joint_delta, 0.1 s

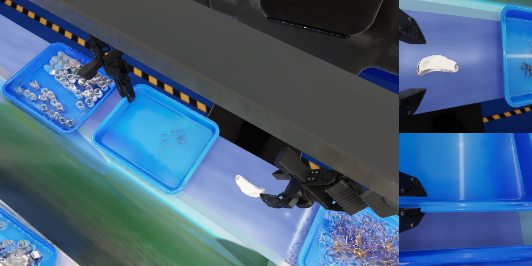R joints 79 -45 -47 -114 -65 46 22, 95 -493 9, 24 28 -93, -10 -95 -31, 17. L joints -32 69 -65 -154 11 60 -43, 203 96 109, -6 -45 -89, -99 15 -1, 70. Camera 452 -5 867, -37 -19 -91, -45 89 0

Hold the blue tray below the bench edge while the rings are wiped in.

R525511464485497512521517 L500500500500500500500501
